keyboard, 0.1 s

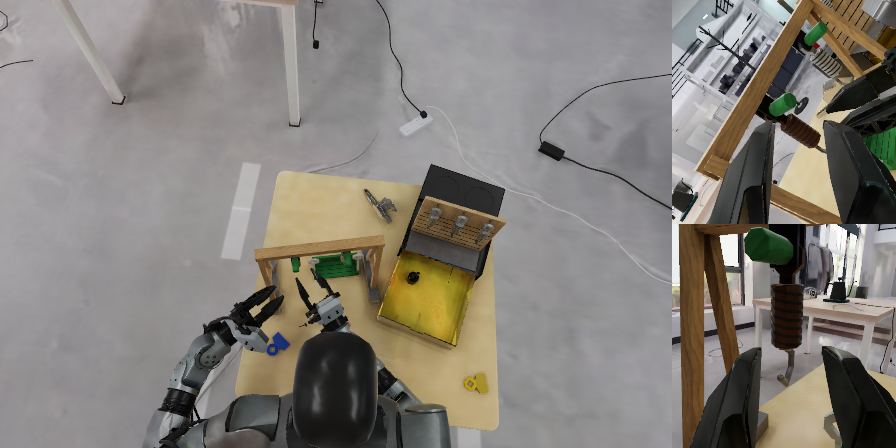R -47 922 289, -54 -24 81, 83 0 55, 33. L -106 863 232, 76 -2 65, 41 80 -44, 27. Camera 1073, 2 91 42, 100 -2 0

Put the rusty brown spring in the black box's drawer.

R> x1 L> a1 f2 w6 i2 j3 x1
